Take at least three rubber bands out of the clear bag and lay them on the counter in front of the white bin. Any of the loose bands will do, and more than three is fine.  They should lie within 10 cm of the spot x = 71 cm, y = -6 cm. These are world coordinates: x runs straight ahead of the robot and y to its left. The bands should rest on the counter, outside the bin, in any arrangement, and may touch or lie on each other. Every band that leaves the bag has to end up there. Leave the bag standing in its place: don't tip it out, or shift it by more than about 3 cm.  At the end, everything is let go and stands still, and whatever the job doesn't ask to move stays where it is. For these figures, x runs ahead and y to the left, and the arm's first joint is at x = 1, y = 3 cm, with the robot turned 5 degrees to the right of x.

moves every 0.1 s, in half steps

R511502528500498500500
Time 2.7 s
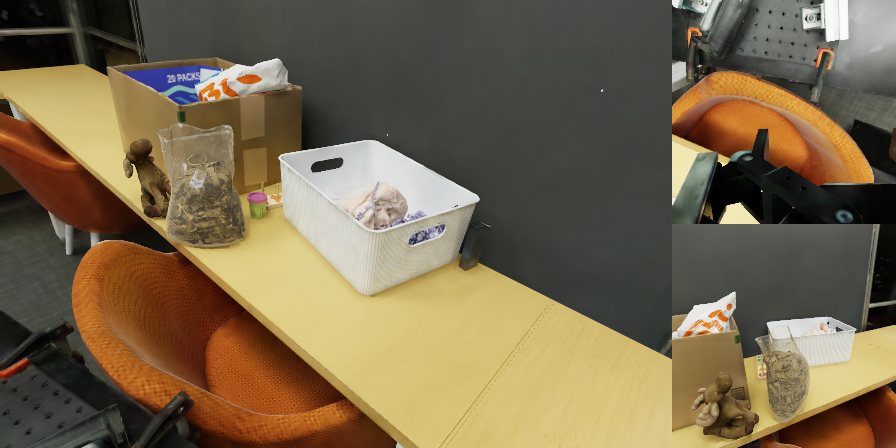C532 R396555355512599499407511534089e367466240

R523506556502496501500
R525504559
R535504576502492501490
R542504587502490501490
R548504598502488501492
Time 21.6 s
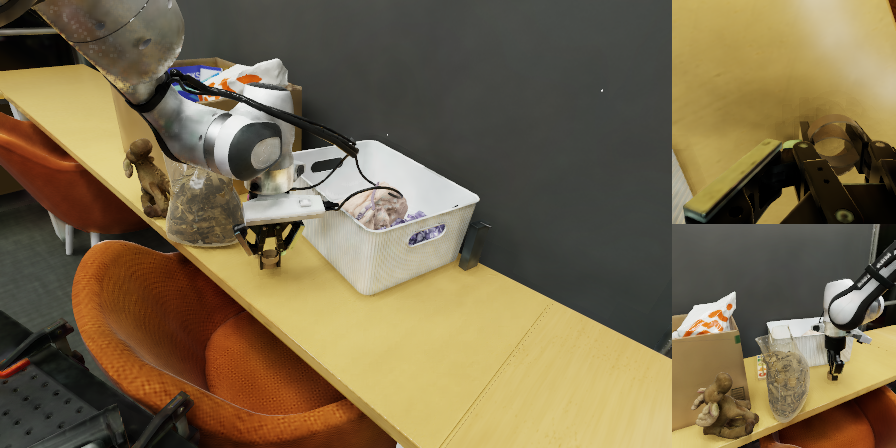C532 R476632420498600498406497465031e428499336

R508520518506494496490
R506514517506496496490
R506510517503496497490
R506508517503496497490
R504508517503496497490
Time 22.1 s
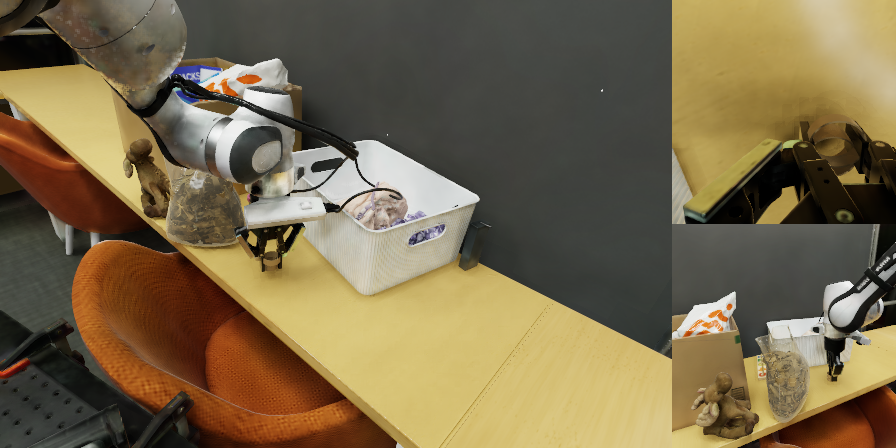C532 R477633420499600498407499464031e428500336

R501508515
R499506513
R500504506
hold
hold
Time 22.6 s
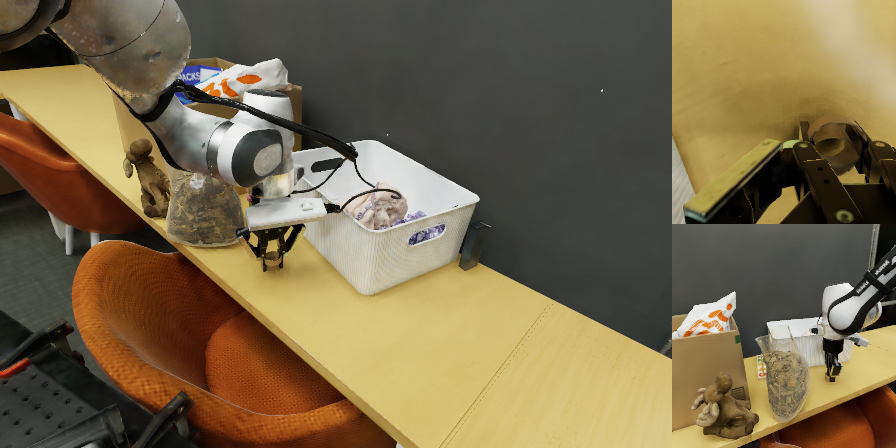C532 R477634422500600499407500462031e429501336

hold
hold
hold
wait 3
R498498499500500500524
R498498499500500500524
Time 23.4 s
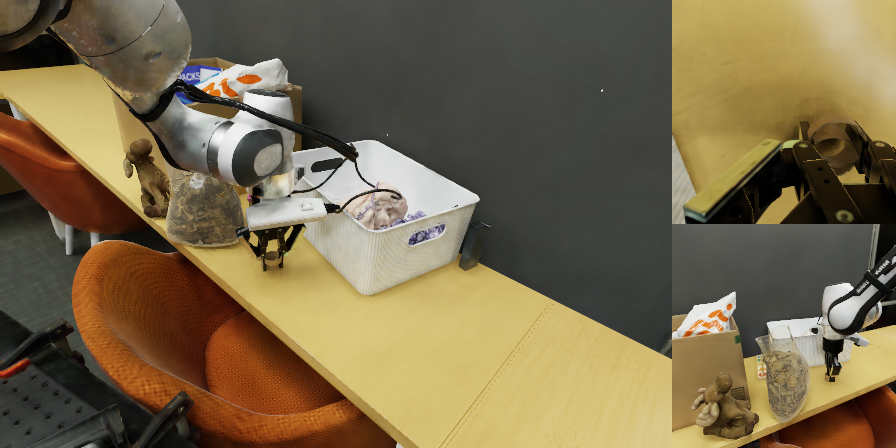C532 R477634422500600500407500463031e429502336

R498498499500500500524
R499498497500500500516
R499498497500500500507
hold
hold
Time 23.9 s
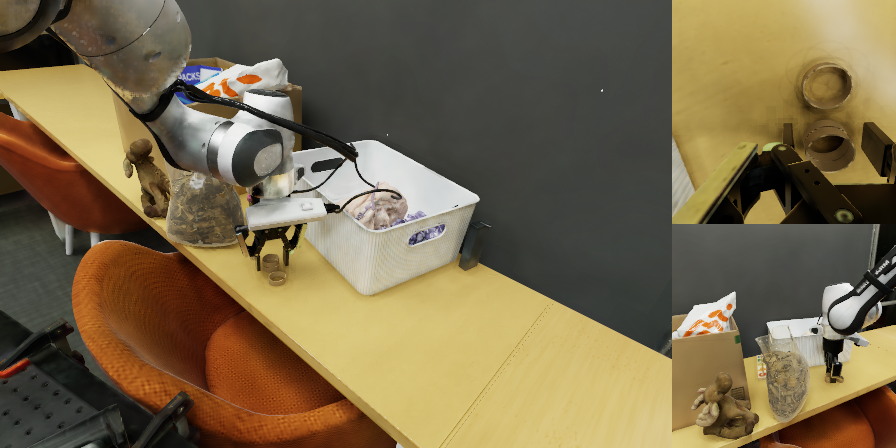C532 R477634422500600500407500463055e429501336

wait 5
R499480497
R499462497
R499430497
R496404494
R492386488
R489376485
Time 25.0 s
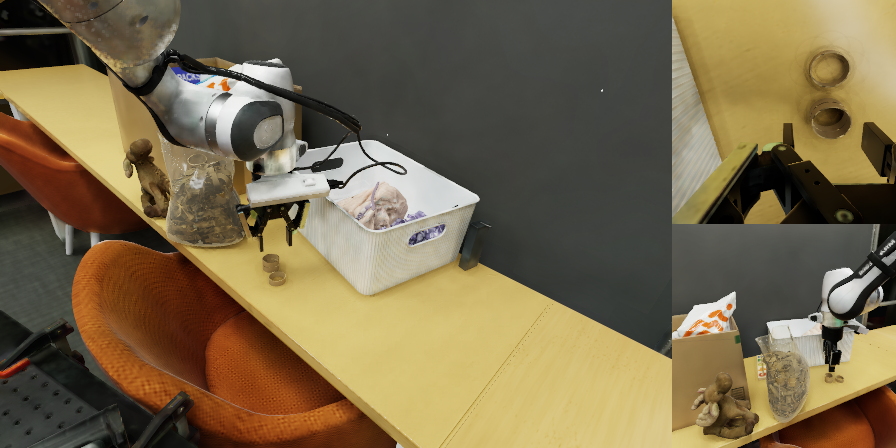C532 R478623424502600501407502463055e428496334

R488388482
R486404482496502505500
R486442482496502505500
R483474483497502507500
R483496487497500507500
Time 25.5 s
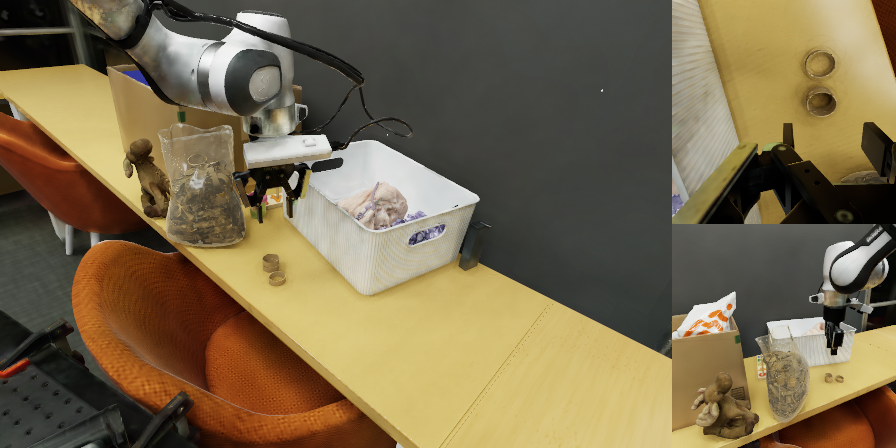C532 R479606423503600501407503462055e424487329

R485504490497502507500
R486504492497500507500
R488502493498502506500
R491500496
R494498498
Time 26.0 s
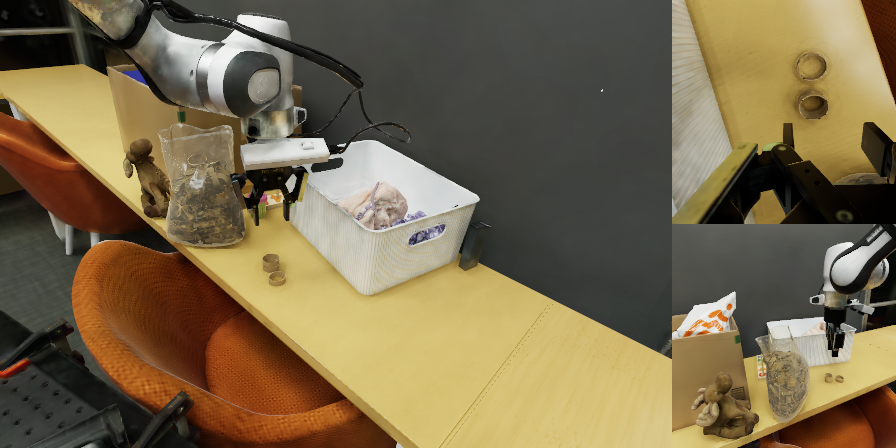C532 R477607422501600500407501463055e424487329

R496498499
hold
hold
hold
hold
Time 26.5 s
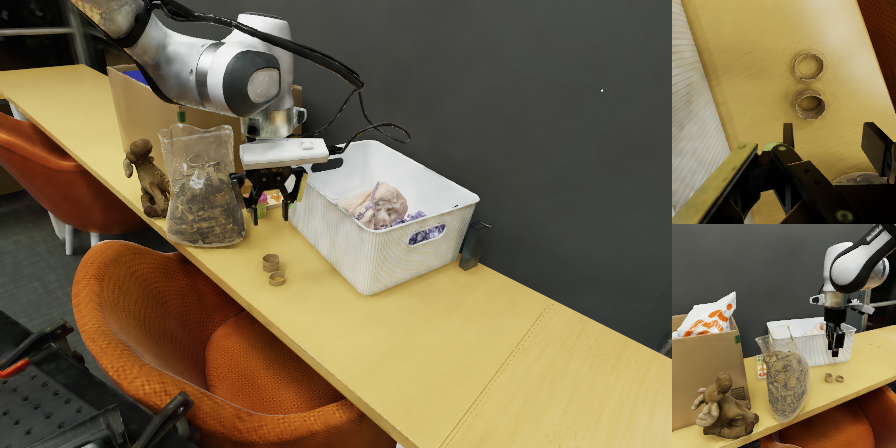C532 R477606422500600499407500464055e424487329

hold
hold
hold
hold
hold
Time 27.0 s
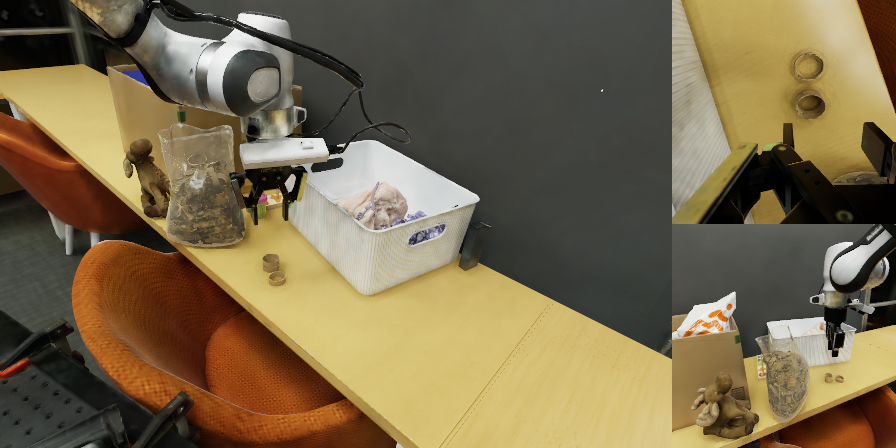C532 R477606422500600499407500464055e424486329

hold
hold
hold
hold
hold
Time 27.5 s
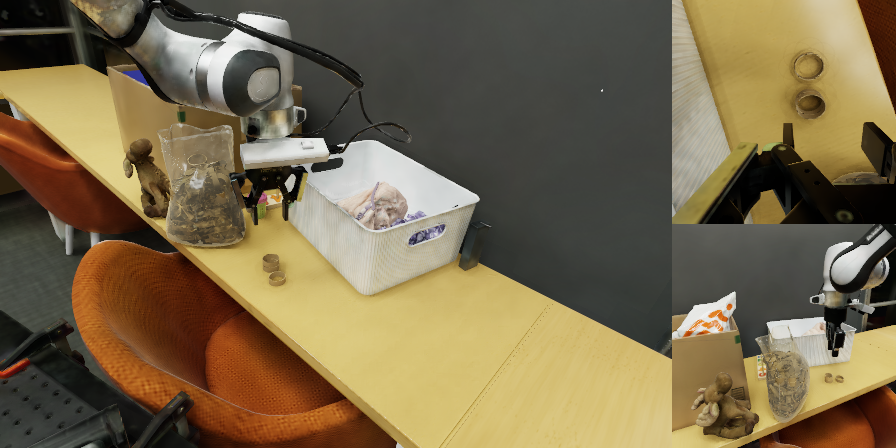C532 R477606422500600499407500463055e424486329

done
